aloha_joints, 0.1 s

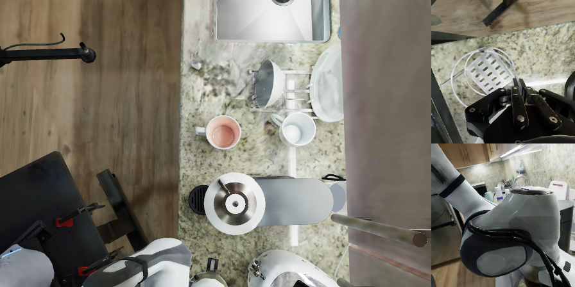R joints -12 17 -16 -137 5 155 7, 439 -240 100, -1 -2 -100, 63 78 -2, 7. Camera 566 -32 1132, 6 10 -99, 88 -48 1
[-0.207, 0.303, -0.271, -2.395, 0.084, 2.704, 0.123, 0.08]

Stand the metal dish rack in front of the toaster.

[-0.242, 0.315, -0.254, -2.373, 0.122, 2.694, 0.076, 0.00]
